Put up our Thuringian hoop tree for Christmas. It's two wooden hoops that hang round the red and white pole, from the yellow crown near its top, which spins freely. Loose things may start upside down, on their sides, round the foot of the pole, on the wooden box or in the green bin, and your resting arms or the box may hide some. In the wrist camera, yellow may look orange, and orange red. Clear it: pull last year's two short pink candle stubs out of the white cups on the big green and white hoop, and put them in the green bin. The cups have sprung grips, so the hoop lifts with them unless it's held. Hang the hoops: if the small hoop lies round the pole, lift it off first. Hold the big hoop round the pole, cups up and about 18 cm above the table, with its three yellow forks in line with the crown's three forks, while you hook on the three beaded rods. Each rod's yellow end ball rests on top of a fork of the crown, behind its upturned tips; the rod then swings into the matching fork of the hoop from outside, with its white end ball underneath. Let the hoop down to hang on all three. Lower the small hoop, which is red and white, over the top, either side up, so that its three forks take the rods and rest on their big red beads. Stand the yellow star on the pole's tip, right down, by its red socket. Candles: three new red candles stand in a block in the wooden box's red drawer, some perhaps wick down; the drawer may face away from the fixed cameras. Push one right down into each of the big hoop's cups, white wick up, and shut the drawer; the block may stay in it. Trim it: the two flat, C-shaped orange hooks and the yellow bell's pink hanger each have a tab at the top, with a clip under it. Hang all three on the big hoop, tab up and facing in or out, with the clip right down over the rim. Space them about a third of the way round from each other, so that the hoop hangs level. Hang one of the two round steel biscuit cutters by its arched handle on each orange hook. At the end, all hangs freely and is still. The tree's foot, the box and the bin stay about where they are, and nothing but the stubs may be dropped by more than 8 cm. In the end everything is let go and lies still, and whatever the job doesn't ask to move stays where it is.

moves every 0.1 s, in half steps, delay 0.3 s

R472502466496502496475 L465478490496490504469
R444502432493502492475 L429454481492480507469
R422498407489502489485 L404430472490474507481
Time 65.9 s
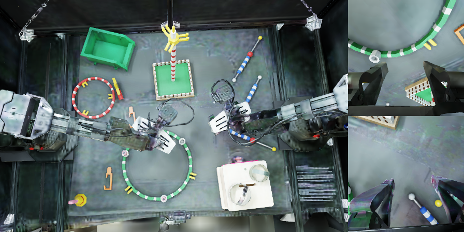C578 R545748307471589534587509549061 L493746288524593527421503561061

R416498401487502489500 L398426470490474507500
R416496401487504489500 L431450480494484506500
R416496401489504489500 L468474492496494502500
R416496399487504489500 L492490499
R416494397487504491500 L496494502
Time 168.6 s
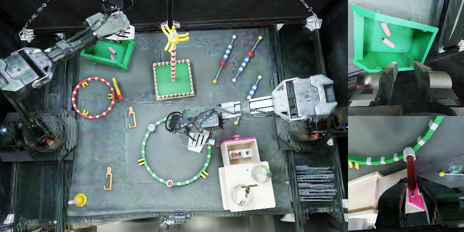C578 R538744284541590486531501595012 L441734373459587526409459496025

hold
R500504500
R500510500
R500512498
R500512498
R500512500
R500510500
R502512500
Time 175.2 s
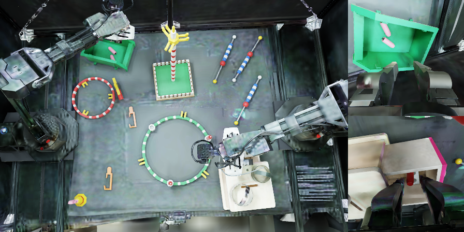C578 R558741269526596498499503600024 L441734373459587526409459496025

R508518495
R508516495
R506512494
R504510494
R504508496
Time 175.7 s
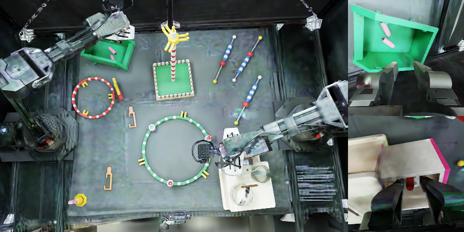C578 R559744270526597498499503600024 L441734373459587526409459496025

R504506496
R506506496
R504506496
R502506496
R502504496
R502502500
hold
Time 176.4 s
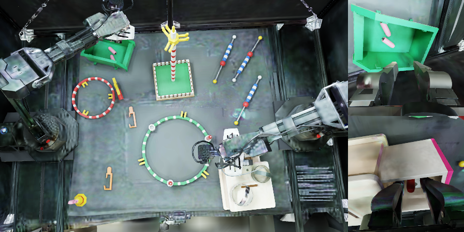C578 R559745269527596498499502600024 L441734373459587526409459496025

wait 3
R500500500500500500476
R500500500500500500476
R500500500500500500487
R500500500500500500487
R500500500500500500487
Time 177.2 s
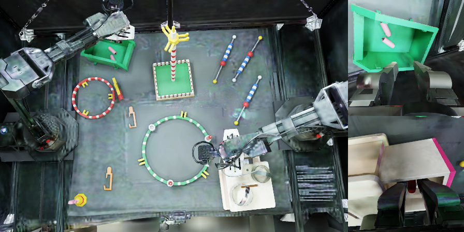C578 R559745269527596498499502600013 L441734373459587526409459496025

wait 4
R500480500 L509480477501500492500
R500462500 L521464455499502484500
R498440500 L530442434498504474500
R492426498498500506490 L535434422498506470500
R490416503497502514490 L535428414496506466500
R488412505497502520490 L536426406496506464500
R481414511496502532490 L536422402496506462500
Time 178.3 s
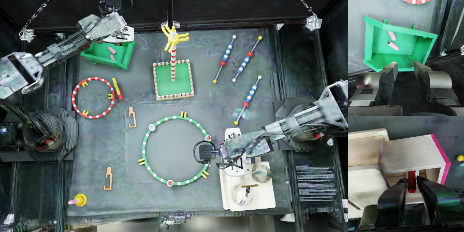C578 R561738269529596498498502600013 L445726364471592526405470497025

R475422516495502542490 L538422400496506462500
R465436520495504548490 L541424396495506460500
R462450524495504548490 L541424392495508460500
R448462525495506550490 L539420388493508457500
R436470526495506552490 L539416382493510455500
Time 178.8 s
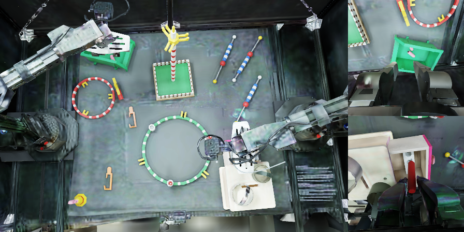C578 R558723271510599495497505600013 L452710346497597525400496502025

R424478525495506554490 L537414382493510453500
R416480523497504554490 L537412382493510453500
R410482522497504554490 L539412384491512451500
R408480522497502554490 L541412384491512449500
R406474526494502556490 L548420381489514449500
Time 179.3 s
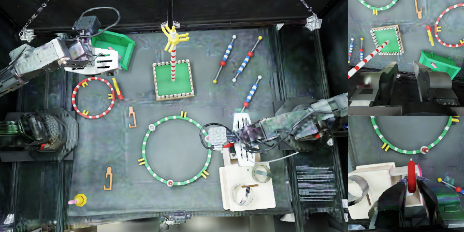C578 R546716275473596491497509600013 L460690322531593521405530506025

R406470526494502560490 L554430377489516451500
R406462528494504562490 L539464418492512469500
R408456530494504564490 L522492463497508488500
R410454530494504566490 L512508495
R414452533494504566490 L510510501
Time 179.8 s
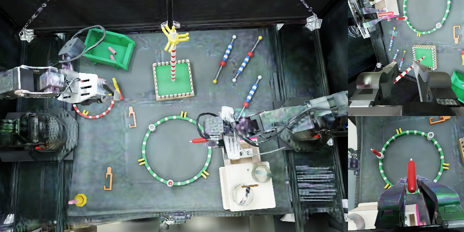C578 R527712279436576487494511599013 L468671297565575511424564510025

R418454533494504566490 L510512501
R420456533494504566490 L510512501
R424458535494504566490 L508512501
R426458535494504566490 L506508500
R430458536494502568490 L502506500
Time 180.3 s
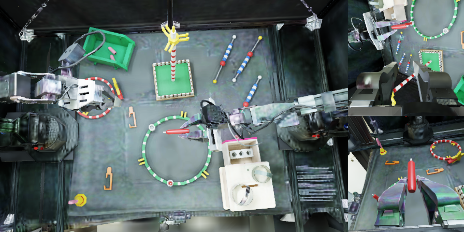C578 R508702284408537485489512599013 L469669295568572509427568511025

R430456536494500568490
R432448536494500570490
R436444536494500570490
R444442537494500570490
R449444539494500570490
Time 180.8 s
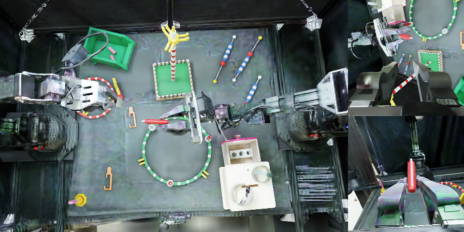C578 R493695290402489485484511598013 L470671295567573508426567511025

R470458530495502546490
R487472517496500524490
R497480510497500510490
R499484508500500506490
R499484508
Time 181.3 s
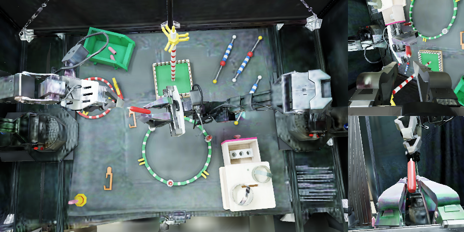C578 R483688295415450486480508598013 L470671295568573508426567511025

R499484508
R500486506
R500492506
R500492504
R500496500
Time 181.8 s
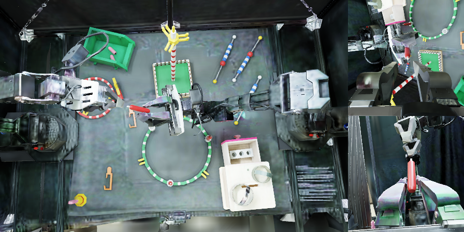C578 R482687296416448487480507598013 L470671295568573508426567511025

hold
hold
L514516503496504500508
L524530507494506502508
L527532510492506501505
L522526507492504499500
